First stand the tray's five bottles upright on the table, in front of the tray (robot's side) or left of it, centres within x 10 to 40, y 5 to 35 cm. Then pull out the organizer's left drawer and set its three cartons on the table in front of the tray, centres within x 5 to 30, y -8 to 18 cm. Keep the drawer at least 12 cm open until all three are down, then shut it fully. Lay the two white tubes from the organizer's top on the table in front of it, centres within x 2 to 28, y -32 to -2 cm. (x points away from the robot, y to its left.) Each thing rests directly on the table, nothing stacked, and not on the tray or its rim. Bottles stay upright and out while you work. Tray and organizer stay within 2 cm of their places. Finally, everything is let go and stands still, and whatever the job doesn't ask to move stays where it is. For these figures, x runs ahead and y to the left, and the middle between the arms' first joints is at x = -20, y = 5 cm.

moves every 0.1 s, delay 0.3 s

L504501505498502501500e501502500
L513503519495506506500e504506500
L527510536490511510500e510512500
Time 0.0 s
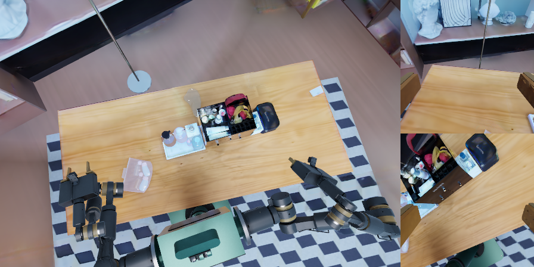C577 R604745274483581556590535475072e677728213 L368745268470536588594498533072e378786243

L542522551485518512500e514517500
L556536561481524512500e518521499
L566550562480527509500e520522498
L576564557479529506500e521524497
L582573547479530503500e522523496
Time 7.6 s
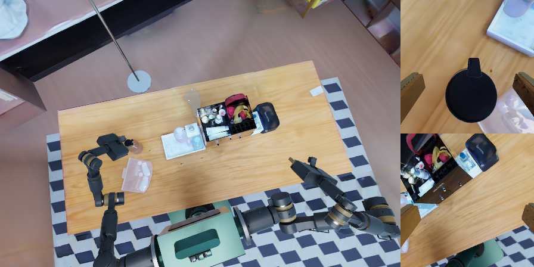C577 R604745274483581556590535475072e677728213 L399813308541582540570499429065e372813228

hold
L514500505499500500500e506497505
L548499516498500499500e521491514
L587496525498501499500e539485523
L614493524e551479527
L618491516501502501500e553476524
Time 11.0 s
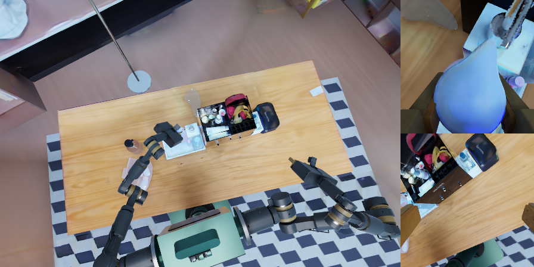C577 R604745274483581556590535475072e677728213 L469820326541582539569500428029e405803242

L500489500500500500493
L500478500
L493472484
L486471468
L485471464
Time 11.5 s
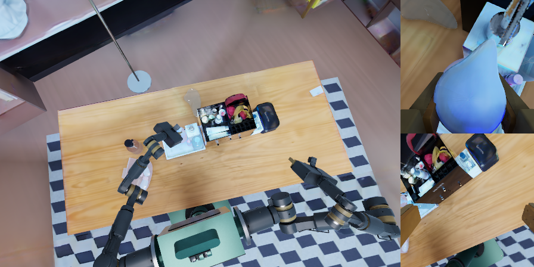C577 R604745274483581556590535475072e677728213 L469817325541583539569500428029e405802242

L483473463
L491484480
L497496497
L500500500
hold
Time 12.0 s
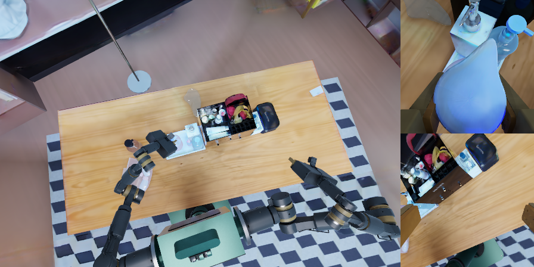C577 R604745274483581556590535475072e677728213 L463802309541582539569500428029e401802242

hold
L498502496500501500490e498503499
L494506487499503499490e493510495
L488511475499506498490e486518490
L483516464499509498490e481526485
L478520454499511499490e477531480
L476521447499512499490e476532476
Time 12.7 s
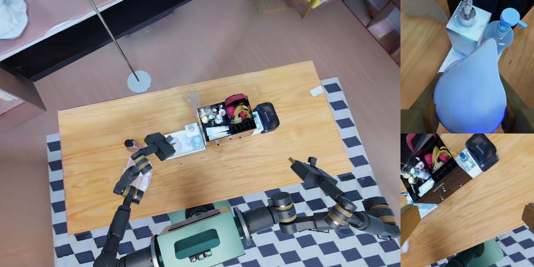C577 R604745274483581556590535475072e677728213 L461803305544582537566499425029e398805240

L474522441500513500490e475533472
L474521441501513501490e476531470
L476520442501513501490e477528470
L480517450501511501490e481522473
L484513461501508501490e486516478
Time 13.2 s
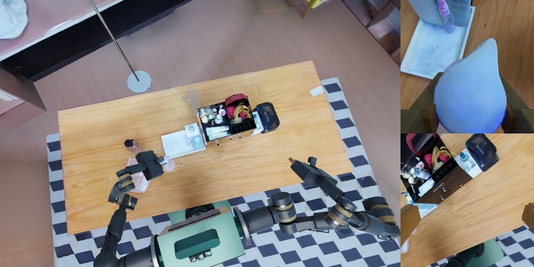C577 R604745274483581556590535475072e677728213 L449813277552582526548498412029e386821229

L490508477501504501490e492510487
L496503492e497503495
hold
hold
hold
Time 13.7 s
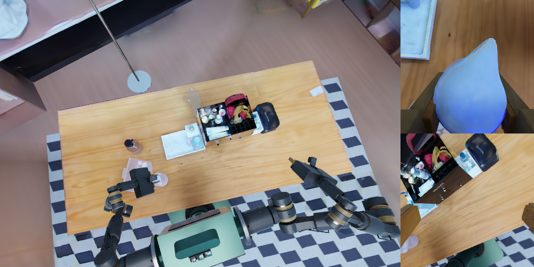C577 R604745274483581556590535475072e677728213 L441820257553582519534500406029e378830218

hold
L500503500
L500506500
L500506500
L500505500
L500503500499500500535
L500501500499500500535
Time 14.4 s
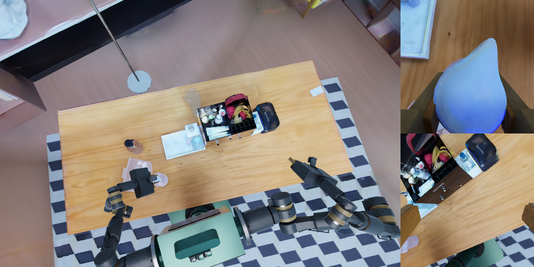C577 R604745274483581556590535475072e677728213 L440822257554582519534500406029e378831217

L500500500500500500526
L500500500500500500514
hold
hold
hold
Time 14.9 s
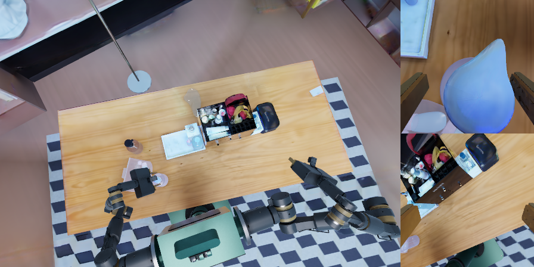C577 R604745274483581556590535475072e677728213 L440823257554582519534500406061e378832216

hold
L500487500
L500475500
L507476508
L514480514
L517481516
L516482516
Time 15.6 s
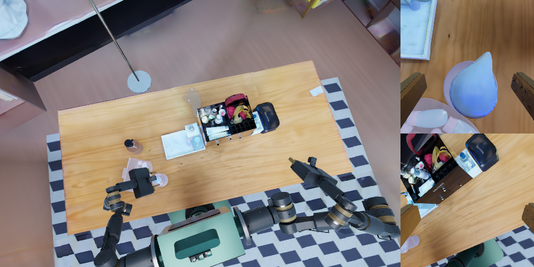C577 R604745274483581556590535475072e677728213 L441817257554582519534499406063e378827221

L509490509
L502497502
hold
hold
L504500504500499500500e502499501
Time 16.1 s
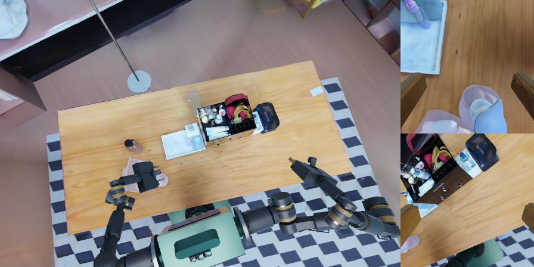C577 R604745274483581556590535475072e677728213 L447809264554582519534500406063e384819229

L515500514498495499500e508496506
L528500526495490498500e516491511
L539500537494486499500e523485516
L546502543494483500500e527481519
L551504547496481501500e531478519
L551504547500481502500e533477517
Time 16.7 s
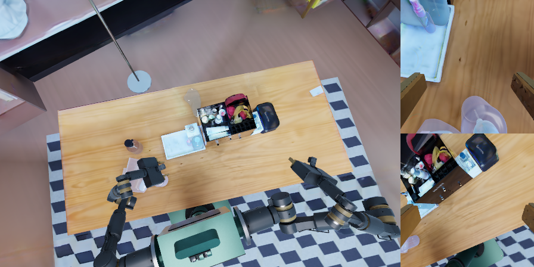C577 R604745274483581556590535475072e677728213 L455809272553582521545494411063e388817232

L548505545502482503500e533476515
L542504541504483503500e531476512
L533501534506487503500e526480509
L524500524505491503500e520484506
L514499514503494501500e512490503
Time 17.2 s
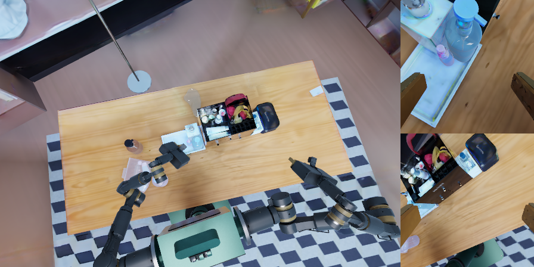C577 R604745274483581556590535475072e677728213 L481812298540584536574493433063e404805241

L505499505e504497501
hold
hold
hold
hold
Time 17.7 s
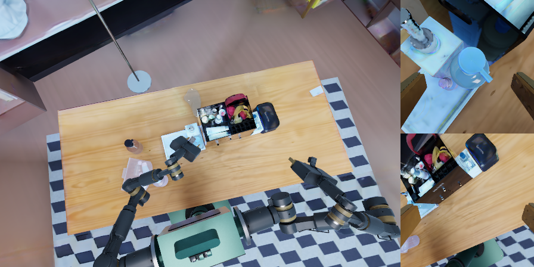C577 R604745274483581556590535475072e677728213 L490812307533583546582499443063e412799244

L506512507e503504498
L517536518e510510495
L518541518e511511495
L508520508e505506497
L501505501
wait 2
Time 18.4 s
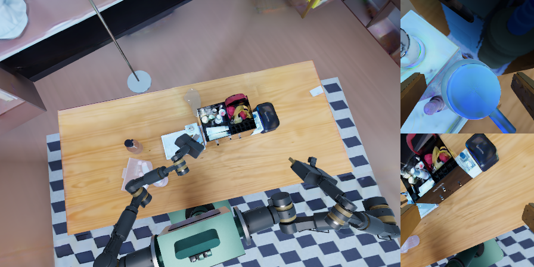C577 R604745274483581556590535475072e677728213 L495824313533583546582499443063e415802243

hold
L500500500500501500493
L500500500500501500493
L500500500500500500485
L500500500500500500485
L500500500500500500485
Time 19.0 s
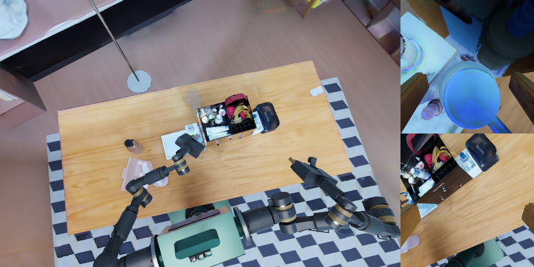C577 R604745274483581556590535475072e677728213 L496824314533582546582500442058e415802242

L500500500500500500485
L500500500500500500485
L500500500500500500485
L500500500500500500485
L500500500500500500485
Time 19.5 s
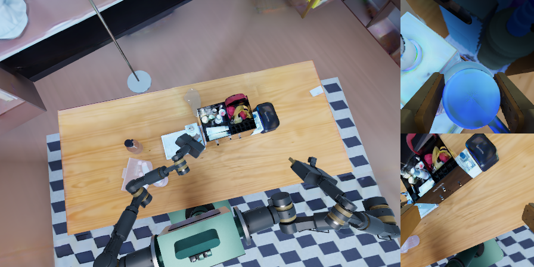C577 R604745274483581556590535475072e677728213 L496824314533582546582500442033e415802242

L500500500500500500493
L500500500500500500493
L500489500500500500493
L500478500
L499473483e514504496
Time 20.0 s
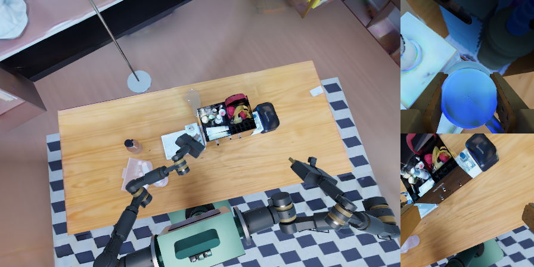C577 R604745274483581556590535475072e677728213 L496824314533582546582500442029e416802242

L497472465e516515491
L500473458
L499472459
L500484477e510504496
L501496495e508505496
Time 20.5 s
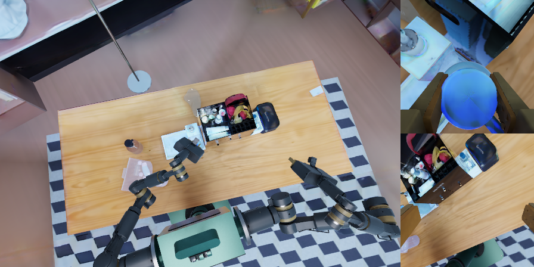C577 R604745274483581556590535475072e677728213 L494812304532583546582500443029e420803241

hold
hold
hold
L494502498e497504499
L480507494e488515495
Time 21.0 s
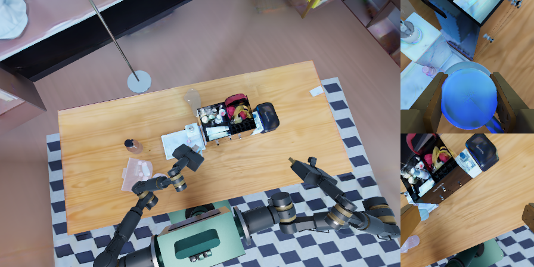C577 R604745274483581556590535475072e677728213 L495806296533582546582499442029e422805240

L464514488500501499490e477527490
L449521482e468537484
L440525476499501500490e464541478
L438525472e464540474
L444522472500501500490e467535473
L456518476e474527476
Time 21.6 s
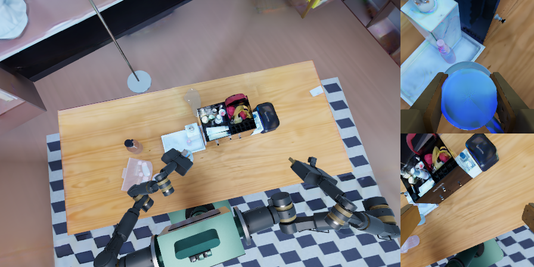C577 R604745274483581556590535475072e677728213 L477812289534582546581499441029e413816235

L473511484e484515485
L490505494e494506494
L498502499
hold
hold
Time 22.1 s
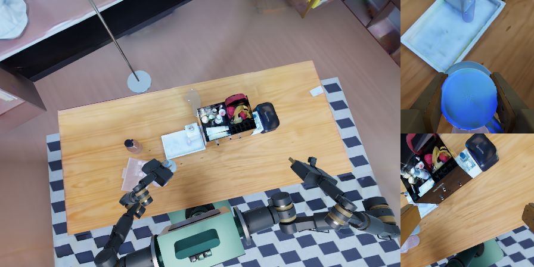C577 R604745274483581556590535475072e677728213 L454821277534583545580499440029e399830224

hold
L500506500
L500512500
L500514500
L500510499e509510490
L499507499e513509492
L502503499500500500526
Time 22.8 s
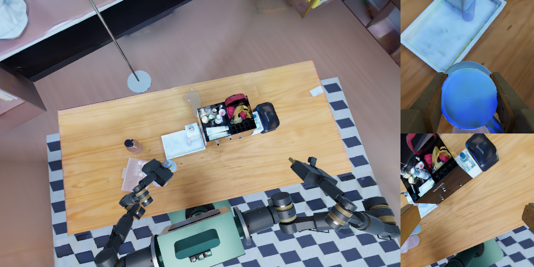C577 R604745274483581556590535475072e677728213 L454824278535582545580499440029e398832222

L501501500500500500526
L500500500500500500518
L500500500500500500506
hold
hold
